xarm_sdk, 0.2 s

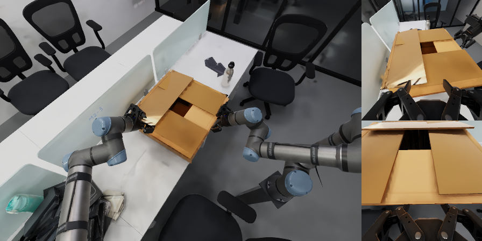R 516 -323 172, 51 26 -82, 46 -89 0, 87. L 646 43 310, 21 -61 -76, -94 -33 1, 87. Camera 172 115 1107, 43 -25 -87, -50 -87 0
right.set_servo_cartesian([516.0, -322.7, 172.3, -179.9, -34.7, 27.1])
right.set_gripper_position(847)
left.set_servo_cartesian([645.7, 43.4, 310.0, 179.5, -40.1, -70.2])
left.set_gripper_position(848)

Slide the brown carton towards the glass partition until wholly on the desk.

right.set_servo_cartesian([529.9, -315.9, 176.1, -180.0, -34.8, 27.1])
right.set_gripper_position(850)
left.set_servo_cartesian([645.8, 43.6, 310.0, 179.6, -40.1, -70.3])
left.set_gripper_position(849)
